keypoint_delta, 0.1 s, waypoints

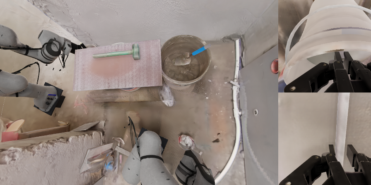R 158 1155 -355, 0 100 0, -80 0 60, 29. L -610 976 488, 47 88 -6, 16 -2 99, 12. Camera 1149, -20 97 17, 98 20 0

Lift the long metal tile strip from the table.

R500498502494500504506500496 L497513497498501489503499512
